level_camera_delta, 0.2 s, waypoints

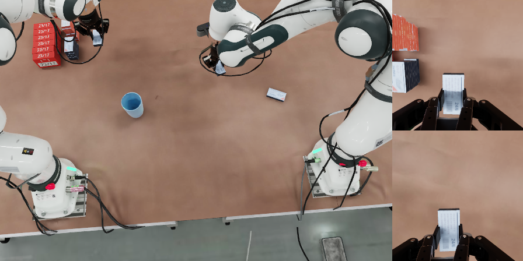R 79 1099 679, -1 100 1, 92 0 38, 35. L -422 1071 804, -3 100 -1, 99 3 13, 35. Camera 1184, -1 94 34, 100 1 0

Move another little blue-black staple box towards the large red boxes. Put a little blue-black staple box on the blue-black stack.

R458510508499508499465 L461494490501501497465
